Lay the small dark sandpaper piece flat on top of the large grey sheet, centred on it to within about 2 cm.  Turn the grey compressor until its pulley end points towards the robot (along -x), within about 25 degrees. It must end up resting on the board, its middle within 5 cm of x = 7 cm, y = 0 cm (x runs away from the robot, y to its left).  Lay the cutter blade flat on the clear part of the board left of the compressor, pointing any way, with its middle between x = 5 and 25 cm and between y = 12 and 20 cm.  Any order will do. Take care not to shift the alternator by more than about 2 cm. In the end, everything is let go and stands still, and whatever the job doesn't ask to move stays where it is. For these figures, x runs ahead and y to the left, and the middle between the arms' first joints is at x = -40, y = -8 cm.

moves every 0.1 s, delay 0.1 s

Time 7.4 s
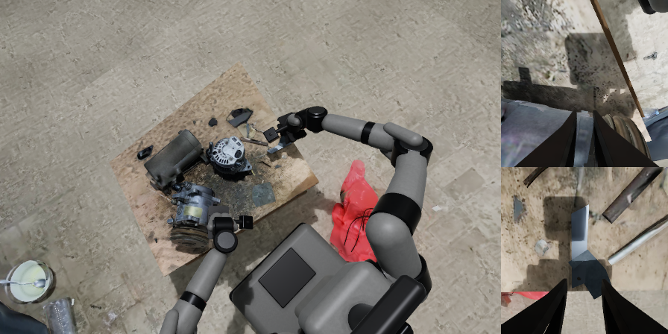C572 R530780374484598492453499588033e599689325 L469775293479598497512499401016e458694214

L516497516501483499490
L516496517501483499490
L517496519500484498490e508500533
L518496520500485498490e510496535
L520495522501486499490
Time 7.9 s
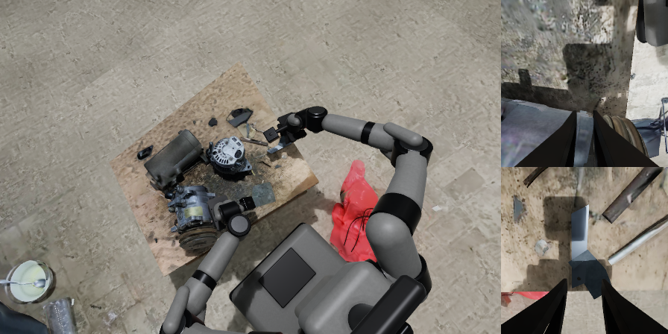C572 R530780374484598492453499588033e599689325 L471775298481598489543498410016e461697225

L522495524502487499490
L527495526501489499490
L529495527501491498490e518496537
L527495521502497498490e513492527
L527494520502500498490
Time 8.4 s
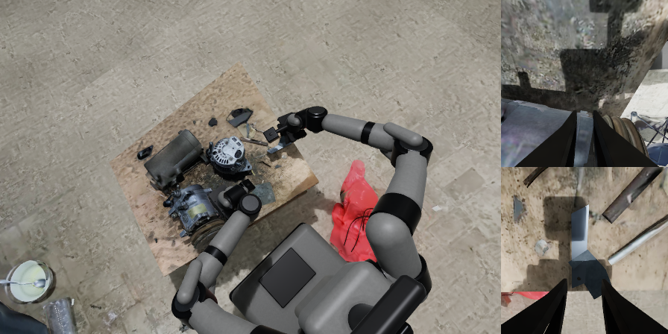C572 R530780374484598492453499588033e599689325 L475775305483597485564499423015e467697238

L526494520501500498490
L527494520501500497490
L526494519502501497490
L525494517502502497490
L525494517502502497490e510493515
